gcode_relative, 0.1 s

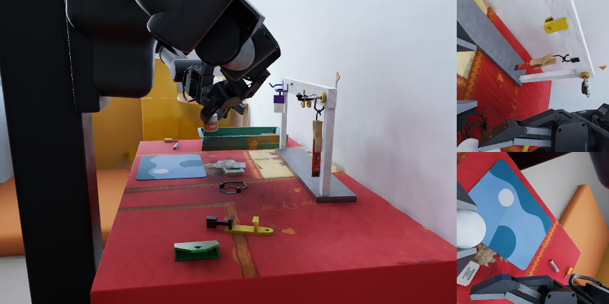R 184 -44 178, -37 63 -68, 80 59 11, 40. L 257 37 179, 49 -78 -39, -86 -50 -8, 55. Camera 73 -1070 334, 15 96 -24, 99 -15 0

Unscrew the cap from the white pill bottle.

T1 G91 G1 X11.3 Y-5.4 Z5.7 A0.2 B0.0 C-4.0 S0.0
T2 G91 G1 X-9.6 Y-4.4 Z0.5 A-2.8 B-2.2 C-1.6 S60.8
